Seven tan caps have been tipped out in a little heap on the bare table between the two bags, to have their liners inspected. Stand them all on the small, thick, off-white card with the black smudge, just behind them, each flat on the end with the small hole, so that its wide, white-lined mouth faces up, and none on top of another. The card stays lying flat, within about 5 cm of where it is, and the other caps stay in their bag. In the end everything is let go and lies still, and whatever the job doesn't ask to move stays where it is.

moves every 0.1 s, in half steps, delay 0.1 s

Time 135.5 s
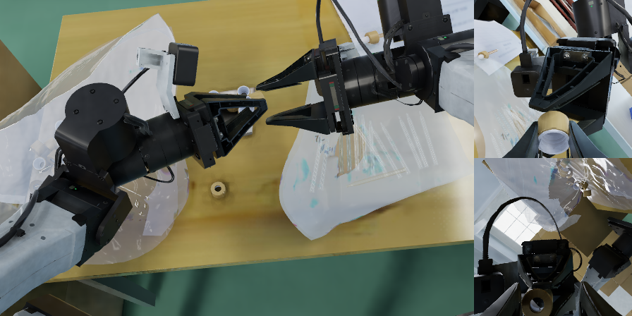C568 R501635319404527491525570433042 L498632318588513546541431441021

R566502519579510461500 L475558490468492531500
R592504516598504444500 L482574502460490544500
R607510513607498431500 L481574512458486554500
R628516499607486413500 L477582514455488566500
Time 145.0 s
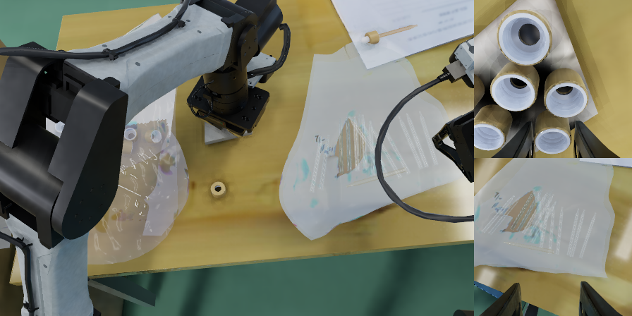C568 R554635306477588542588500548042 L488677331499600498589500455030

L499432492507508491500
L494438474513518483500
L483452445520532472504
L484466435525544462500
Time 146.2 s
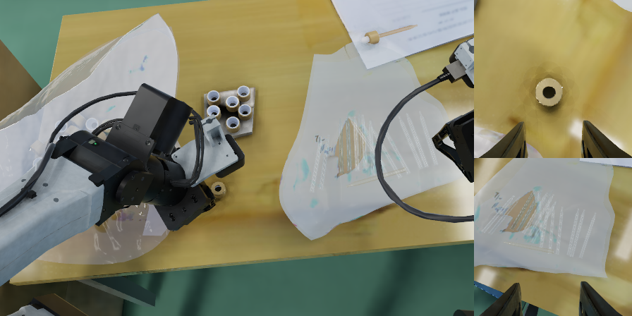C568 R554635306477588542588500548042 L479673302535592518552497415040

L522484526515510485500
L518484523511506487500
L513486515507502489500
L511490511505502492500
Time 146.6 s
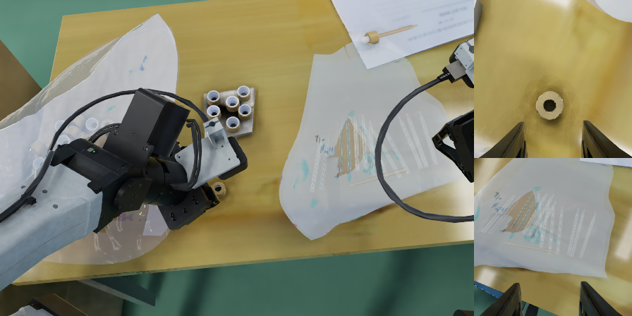C568 R554635306477588542588500548042 L480673303539589522548500412040

L509490509503502492500
L509490509503502492500
L509490509503502492500
L509490509503500492500
L509490509503500492500
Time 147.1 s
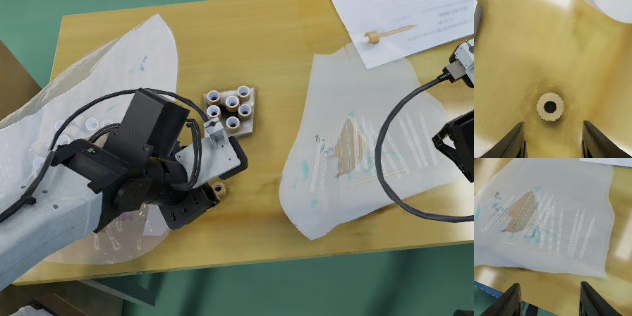C568 R554635306477588542588500548042 L481673303540589522548500412040

L509490509503500492500
L509490509503500492500
L509490509503500492500
L509490509503500492500
L509490507503500494500
L504492506
L504494504
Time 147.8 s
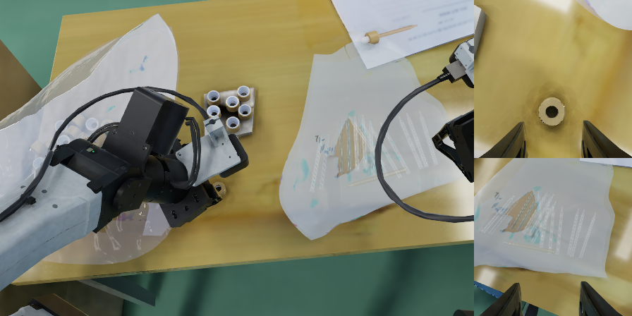C568 R554635306477588542588500548042 L481672304541588523547500412040

L502496502
L502496502
L502496502
L502496502
L502496502
L502496502
L502496502
L500496502
hold
L502512498498500500500
L502522496
L501530492496502502500
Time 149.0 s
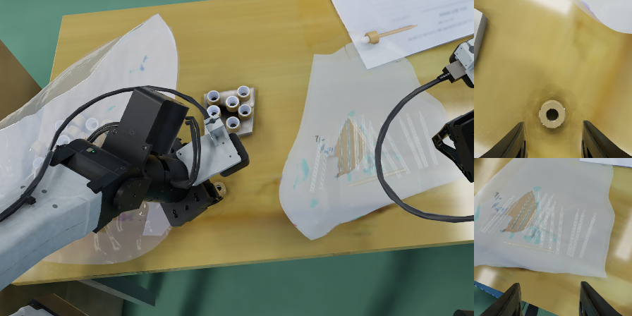C568 R554635306477588542588500548042 L482672305542588523547500412040

L504528496
L508522503
L509514507
L509514507502500498500
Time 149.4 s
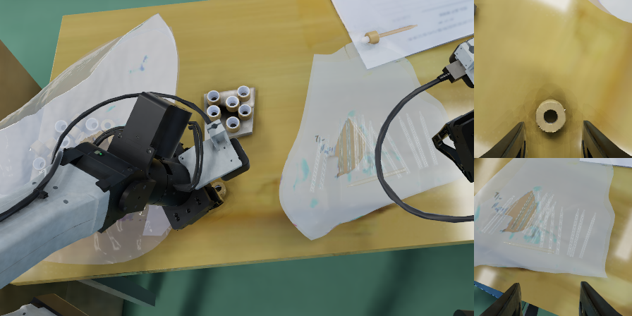C568 R554635306477588542588500548042 L482676304541588521547499412040

L509514507
L508514505
L509512507502498498500
L508512505
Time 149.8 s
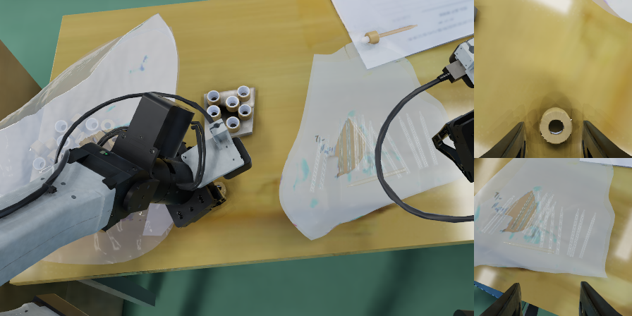C568 R554635306477588542588500548042 L482677306542588523547500412040

L506514501
L506512499
L504508500
L504506498
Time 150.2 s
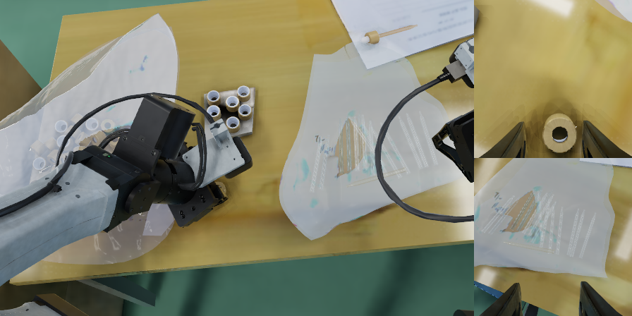C568 R554635306477588542588500548042 L483679306543587524548500412040

L504506496
L504506496
L502506496
L501506494
L502506496
L502506496
L502506496
L501506494
L501506494
L502506496
L502506496
L502506496
L502504496
L502504496
L502504496
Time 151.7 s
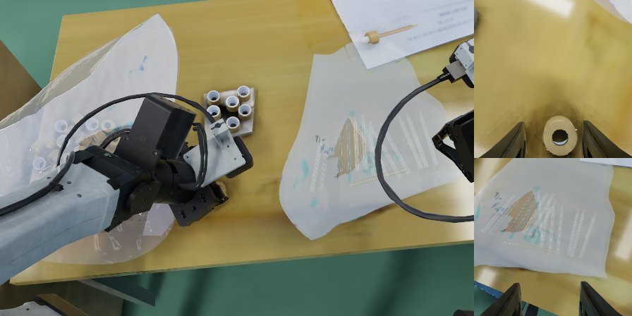C568 R554635306477588542588500548042 L483679307543587524548500412040

L502504498
L500504498
L500504498
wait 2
L500502498498500502474
L500502498500500502474
L500502498500500502485
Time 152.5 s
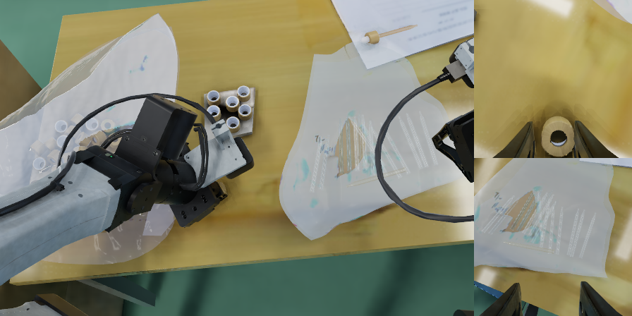C568 R554635306477588542588500548042 L483679306543587524548500412024

L500502498500500502494
L498502500500500502494
L498502500500500502494
L498502500500500502504
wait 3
L496492498
L494484499
L490468495
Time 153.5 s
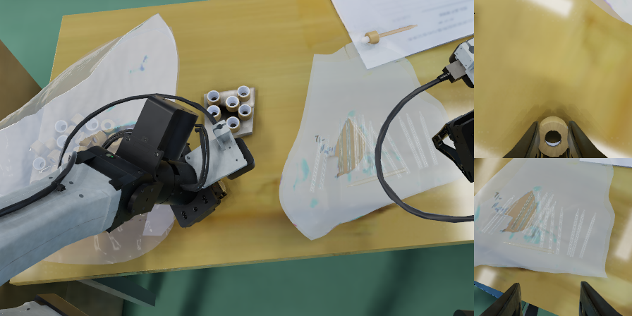C568 R554635306477588542588500548042 L483679306543587523548500412020

L488454495
L501438506507508493500
L513432517515516487500
R486498503489508513500 L535436529528534478500
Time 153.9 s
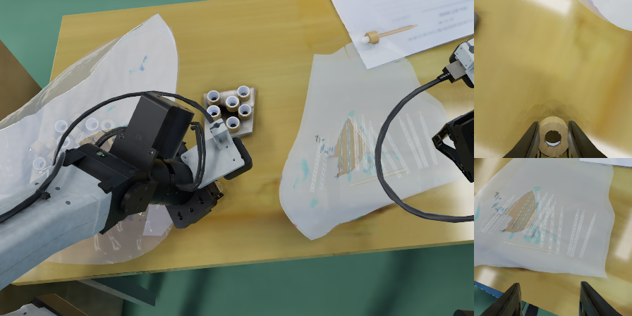C568 R554635306477588542588500548042 L483674305543587523546500411020

R472498504480518524500 L553440538539548469500
R449492508459534542500 L572430548559564461500
R429480512449546557500 L587420555574576454500
R409474512429560564500 L586410549592584452500
